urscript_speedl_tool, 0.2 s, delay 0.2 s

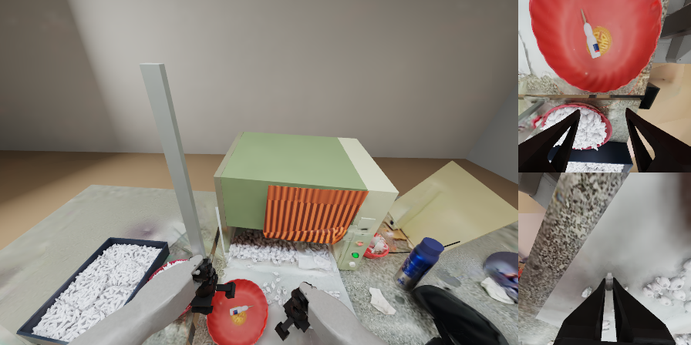R 160 878 301, -1 100 -1, -63 1 78, 11. L -175 760 322, 0 100 0, -2 0 -100, 70. Base. Camera 912, 1 53 85, 100 -2 0

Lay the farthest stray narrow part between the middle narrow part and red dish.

speedl(in_tool([-0.015, -0.001, 0.023, -0.01, 0.00, 0.02]), a=5) # right
rq_move(246) # right
speedl(in_tool([0.000, 0.000, 0.000, 0.00, 0.00, 0.00]), a=5) # left
rq_move(56) # left
set_base([0.000, 0.000, 0.00])
